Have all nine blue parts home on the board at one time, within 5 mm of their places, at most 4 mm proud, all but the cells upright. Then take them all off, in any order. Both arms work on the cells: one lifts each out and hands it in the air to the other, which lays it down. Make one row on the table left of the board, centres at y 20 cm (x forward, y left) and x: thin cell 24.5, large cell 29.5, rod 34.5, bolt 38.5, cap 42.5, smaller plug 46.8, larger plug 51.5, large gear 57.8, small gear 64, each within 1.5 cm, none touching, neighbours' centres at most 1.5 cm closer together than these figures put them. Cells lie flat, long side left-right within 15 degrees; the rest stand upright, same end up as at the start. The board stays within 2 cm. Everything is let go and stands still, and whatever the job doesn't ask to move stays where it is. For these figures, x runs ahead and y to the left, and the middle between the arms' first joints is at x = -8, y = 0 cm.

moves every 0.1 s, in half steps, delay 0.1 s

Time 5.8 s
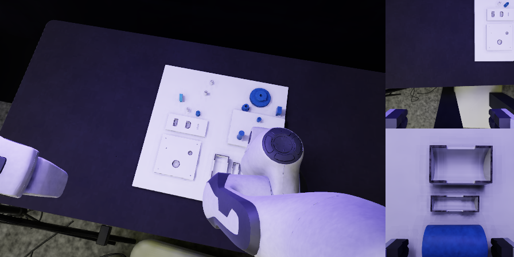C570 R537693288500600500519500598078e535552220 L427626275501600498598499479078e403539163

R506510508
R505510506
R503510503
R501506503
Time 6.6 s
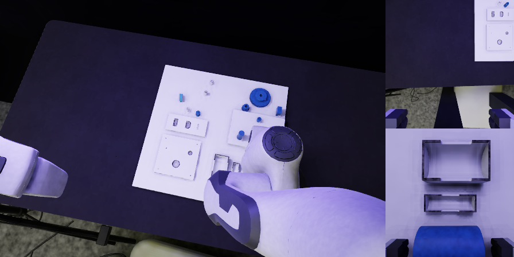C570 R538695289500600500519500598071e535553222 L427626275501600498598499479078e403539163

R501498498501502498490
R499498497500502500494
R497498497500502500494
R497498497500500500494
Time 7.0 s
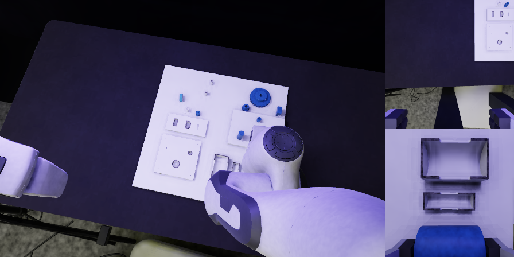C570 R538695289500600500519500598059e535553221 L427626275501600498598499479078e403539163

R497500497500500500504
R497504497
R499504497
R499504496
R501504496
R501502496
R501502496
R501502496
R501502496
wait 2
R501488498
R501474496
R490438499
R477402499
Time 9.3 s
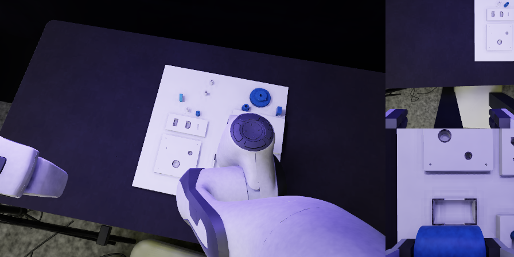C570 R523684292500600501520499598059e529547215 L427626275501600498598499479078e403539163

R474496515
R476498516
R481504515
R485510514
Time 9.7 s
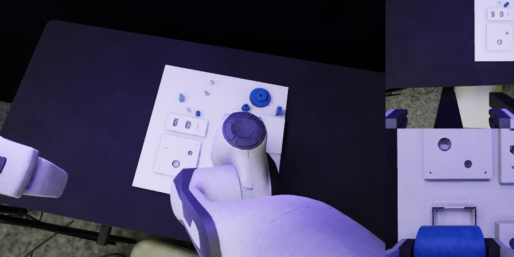C570 R520683292500600501520499598059e528548215 L427626275501600498598499479078e403539163

R488516513
R490512513
R491508514
R491502514
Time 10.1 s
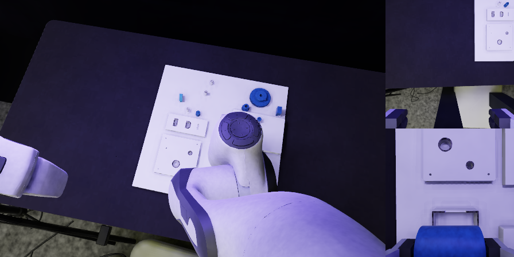C570 R519685292500600500520500598059e527549216 L427626275501600498598499479078e403539163

R493498515
R494498513
R494498513
R493498510
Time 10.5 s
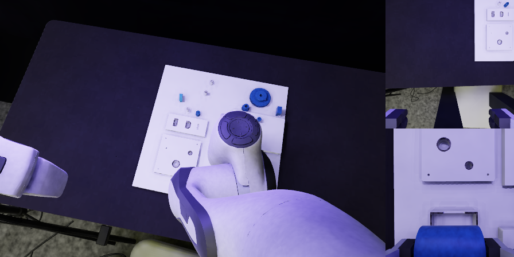C570 R519686293501600500520499598059e527549217 L427626275501600498598499479078e403539163

R494500505
hold
hold
R504500499
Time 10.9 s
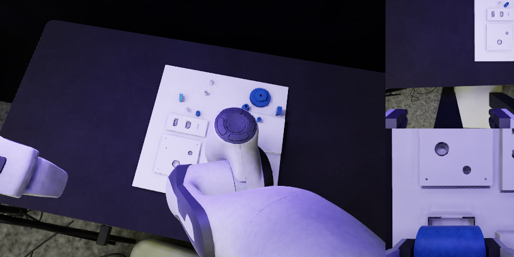C570 R517686294501600500520500598059e527549217 L427626275501600498598499479078e403539163

R504498499
hold
hold
hold
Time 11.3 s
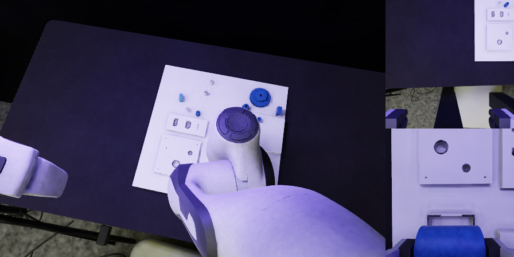C570 R518686294500600499520500598059e527550218 L427626275501600498598499479078e403539163

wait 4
R502504501
R502510501
R502516501
R502520501
R501522503
R501522504
R502520507
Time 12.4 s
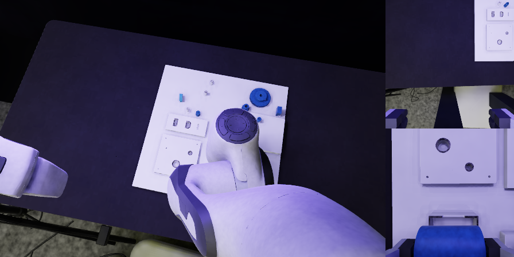C570 R518687294500600498520502598059e527550218 L427626275501600498598499479078e403539163

R502518507
R502516507
R502514507
R502512507
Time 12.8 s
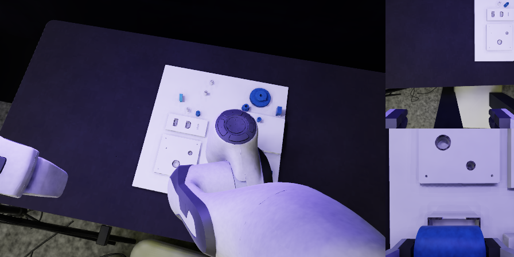C570 R518689294500600498520502598059e527551219 L427626275501600498598499479078e403539163

R501510509
R503510509
R503510511
R503510509
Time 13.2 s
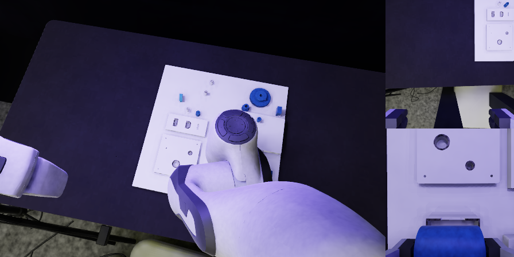C570 R518689294500600498520501598059e527552220 L427626275501600498598499479078e403539163

R503510509
R504508508
R505506506
R505506506
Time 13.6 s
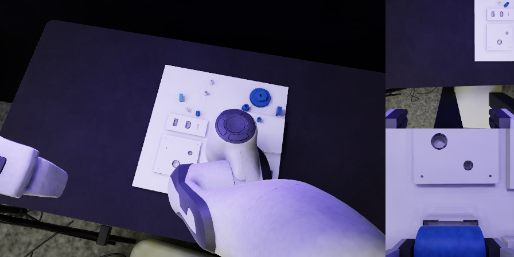C570 R518690295500600499520501598059e527552221 L427626275501600498598499479078e403539163

R503504505
R503504503
R503504503
R502502501
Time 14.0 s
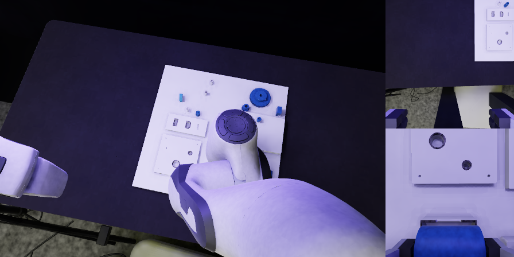C570 R518690295500600499520501598059e527553221 L427626275501600498598499479078e403539163

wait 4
R503504503
R503510503
R503514505
R502518507
R500520508
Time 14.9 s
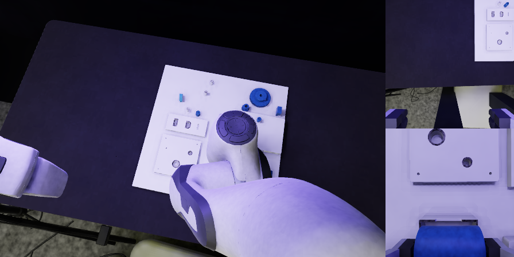C570 R518692295500600499520501598059e527553222 L427626275501600498598499479078e403539163

R500520508
R500520508
R500520508
R500516508
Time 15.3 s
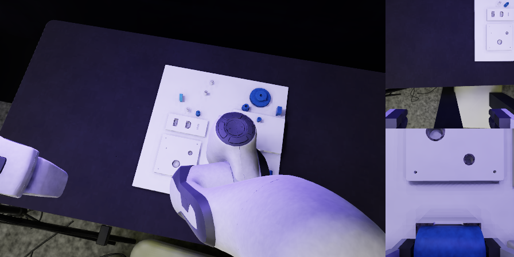C570 R518694295500600499520501598059e527555223 L427626275501600498598499479078e403539163

R500510508
R500508506
R500508506
R500508506
R500508506
R500508506
R500508506
R501504504
R500500500
R500500500502502501514
R500500500502502501514
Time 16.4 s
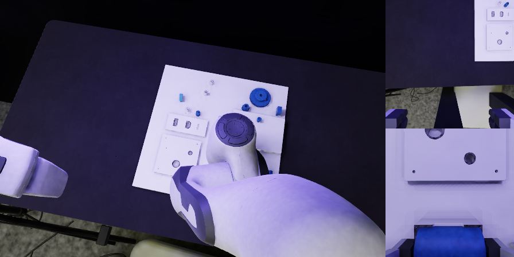C570 R518695295500600499520501598060e527555224 L427626275501600498598499479078e403539163

R500500500502502501511
R497500495
R495500494
R495500494
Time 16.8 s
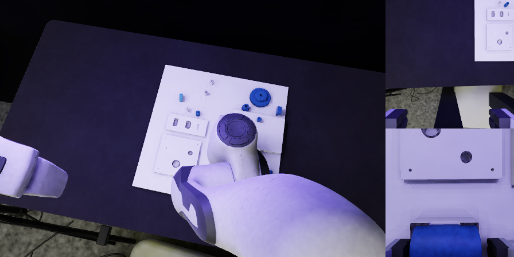C570 R519695296500600500520500598071e527555224 L427626275501600498598499479078e403539163

R495500494
R495500494
R496484492
R497470491
R510442487
R524412482
R553422472498498499500
R578440464
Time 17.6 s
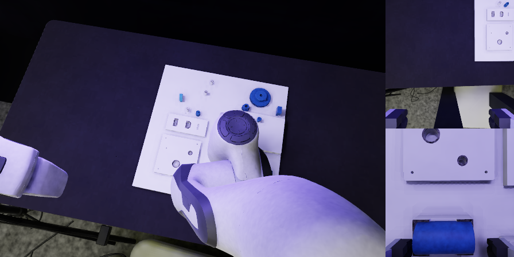C570 R520691296500600501520499598071e528553222 L427626275501600498598499479078e403539163

R598468455
R582486459
R580496460497496501500
R575496467
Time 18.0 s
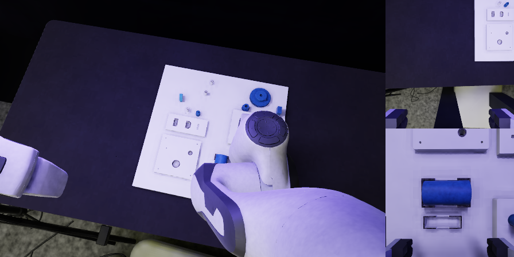C570 R532687293501600500520500598071e532549217 L427626275501600498598499479078e403539163

R573494468
R565492472
R556492474501496503500
R545494476
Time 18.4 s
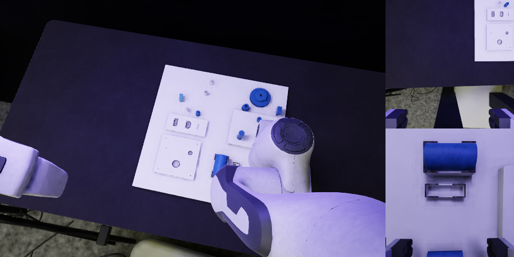C570 R542688290501600499519501598071e536549217 L427626275501600498598499479078e403539163

R536494478
R531494480
R526494483
R524494484
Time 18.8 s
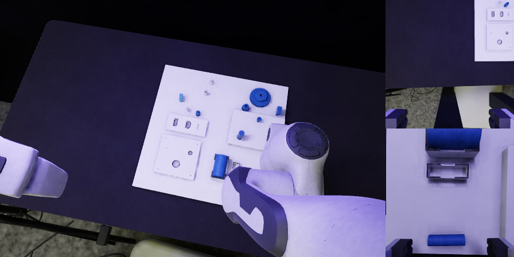C570 R548689288501600499518501598071e539549217 L427626275501600498598499479078e403539163

R517498486
R512504487
R510510488
R509510490
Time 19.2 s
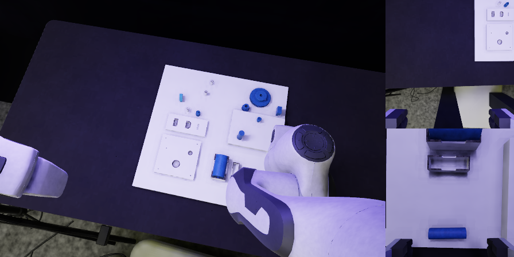C570 R550689287501600499518500598071e540549217 L427626275501600498598499479078e403539163

R509508492
R508504494
R506502494
R506500494
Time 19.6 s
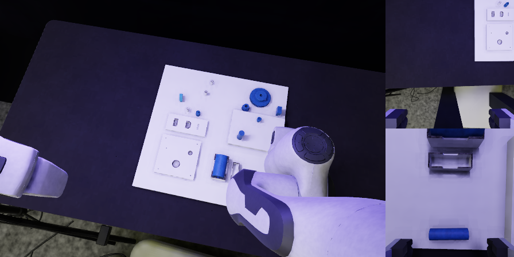C570 R550690287501600499517500598071e540550217 L427626275501600498598499479078e403539163

R506500495
R504500495
hold
R496498499
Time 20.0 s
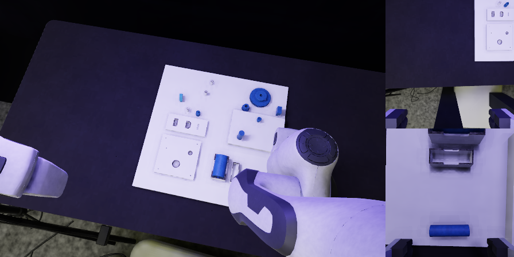C570 R552691286501600500517500599071e540550217 L427626275501600498598499479078e403539163

R496498499
R496498501
R496496501
R496496501
R496498501
R496496501
hold
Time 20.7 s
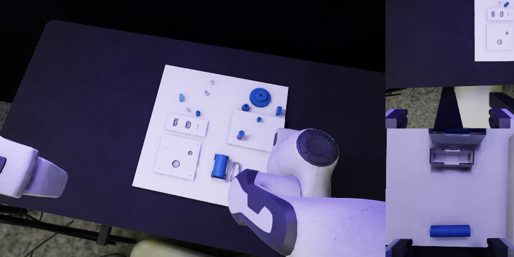C570 R551691286500600500517500598071e540550217 L427626275501600498598499479078e403539163

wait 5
R500510500
R501520498
R503526499
R502534501
R502538501
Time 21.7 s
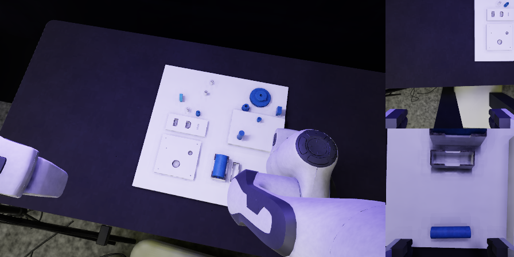C570 R551691286500600500517500599071e540550218 L427626275501600498598499479078e403539163

R501542503
R503542503
R503538505
R504532508
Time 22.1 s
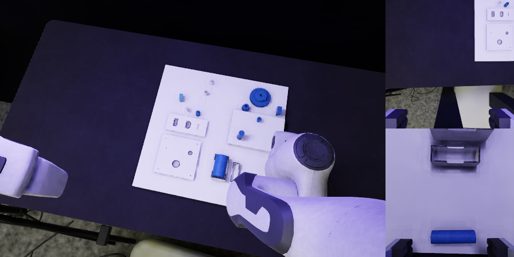C570 R551694285500600500517500599071e541551219 L427626275501600498598499479078e403539163

R503526509
R503522509
R505518512
R505518512
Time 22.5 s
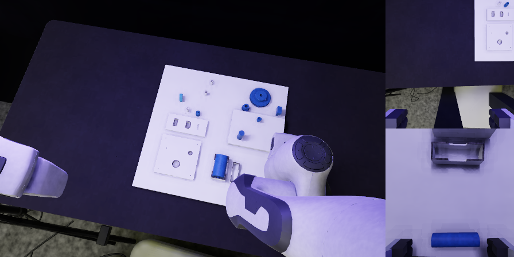C570 R551695285500600500517500599071e541552220 L427626275501600498598499479078e403539163

R503518509
R504516508
R503510505
R503504503
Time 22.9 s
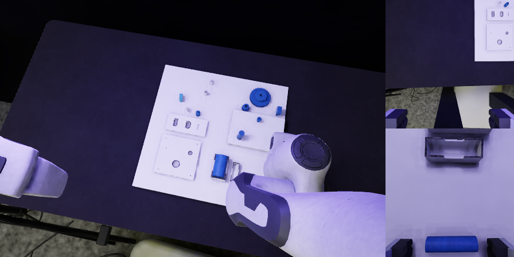C570 R551697286500600500517500599071e541554222 L427626275501600498598499479078e403539163

hold
R503494499500500500471
R501494496500500500471
R501494496500500500486
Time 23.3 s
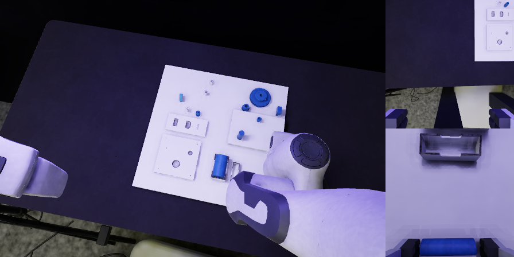C570 R551698287500600500517500599053e541555223 L427626275501600498598499479078e403539163

R501494496500500500493
R499494496500498500493
R499494496500498500493
R499496496
R499500496
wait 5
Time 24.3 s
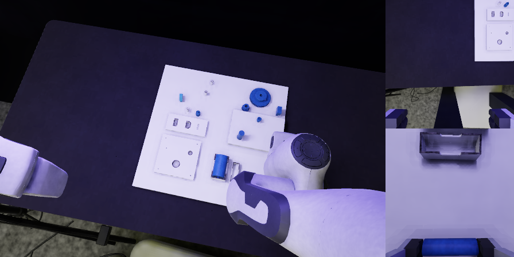C570 R551698287500600500517500599050e541555223 L427626275501600498598499479078e403539163

hold
hold
hold
hold
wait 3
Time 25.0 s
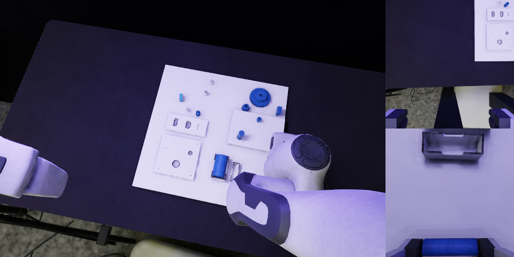C570 R551698286500600500517500599050e541555223 L427626275501600498598499479078e403539163

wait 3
R499488502
R500476500
R496444501
R490414499
R461420505500502500490
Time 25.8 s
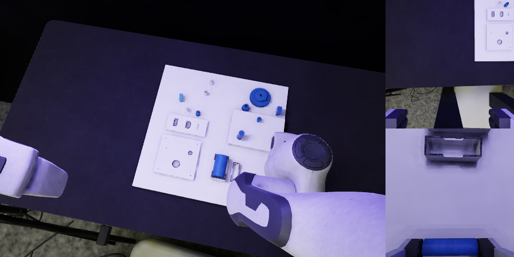C570 R551696286500600500517500599050e541553221 L427626275501600498598499479078e403539163

R432436508
R417462510498506499490
R409484511498508499490
R416498514498508499490
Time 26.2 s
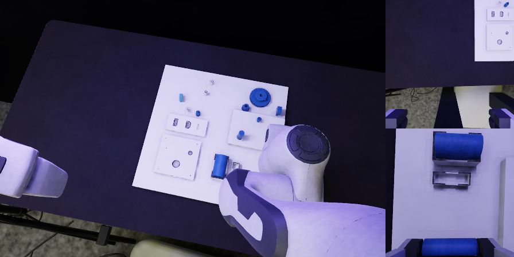C570 R544686288500600501516499599050e538547214 L427626275501600498598499479078e403539163

R428502515498508499490
R445502514498506499490
R457508516498506499490
R467512517498506499490
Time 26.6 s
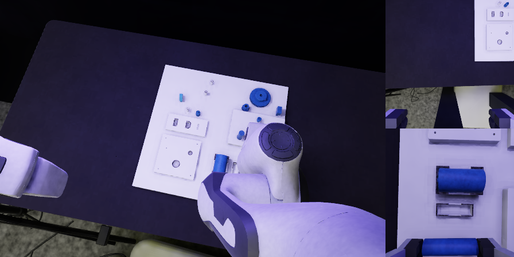C570 R534686288499600501517499598050e534547214 L427626275501600498598499479078e403539163

R471516518498506499490
R473520519499506497490
R473524519499506497490
R477524520499506497490
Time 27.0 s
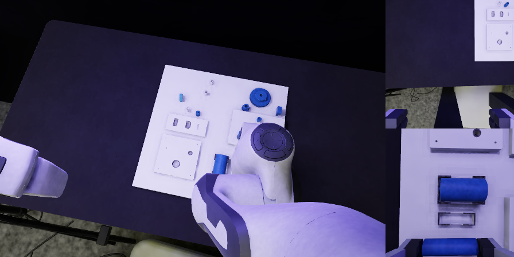C570 R530686288499600501518499598050e533547215 L427626275501600498598499479078e403539163

R485526522
R490530524
R492528525
R494526525
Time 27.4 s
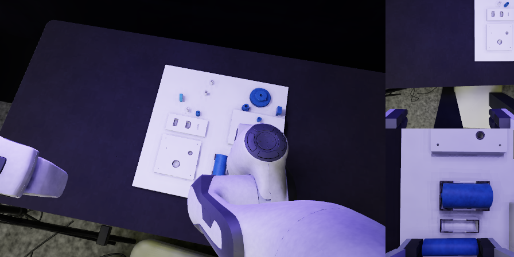C570 R529688288499600500519500598050e532548216 L427626275501600498598499479078e403539163

R495522524
R495518524
R495516524
R495514524
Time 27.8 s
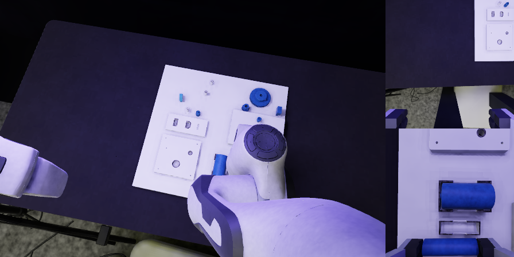C570 R529689288499600500519500598050e532549217 L427626275501600498598499479078e403539163

R496514520
R498512514
R500508506
R503502503
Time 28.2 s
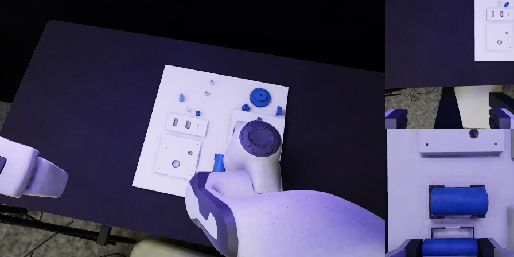C570 R527691291500600500521500598050e531551219 L427626275501600498598499479078e403539163

R503498499
R503494499
R501494496
R499494497
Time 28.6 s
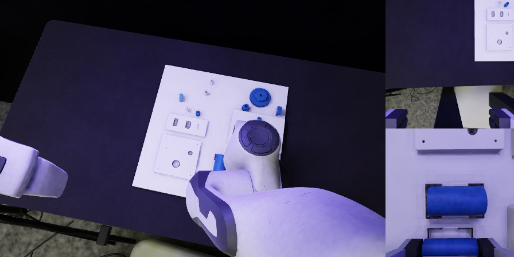C570 R528691291501600500521500598050e531551220 L427626275501600498598499479078e403539163

R499494497
R499494497
R499494496
R499494496
R499494496
R499494496
R499494496
R499496496
R500498494
R500500494
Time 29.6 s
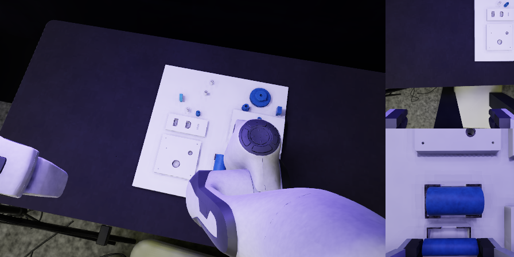C570 R528691291501600501520499598050e531551219 L427626275501600498598499479078e403539163

R500500494
hold
hold
hold
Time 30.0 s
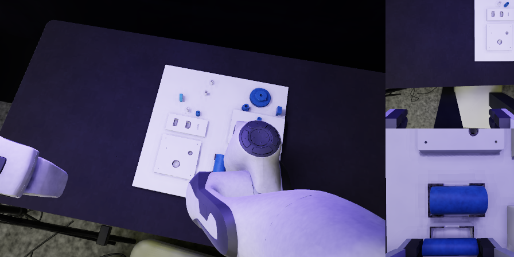C570 R528691291501600500520499598050e531551219 L427626275501600498598499479078e403539163

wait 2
R499506502
R501512503
R501518504
R501522504
R501526504
R501528504
R500530506
R500530506
R500530508
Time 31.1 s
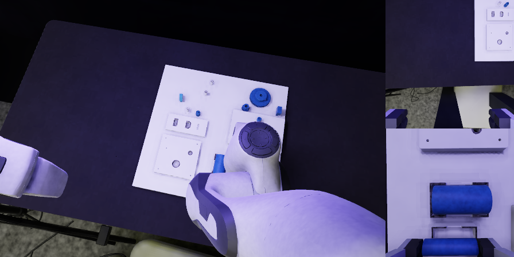C570 R528692290501600500520500598050e531551219 L427626275501600498598499479078e403539163

R501528511
R501526511
R500524513
R500524515
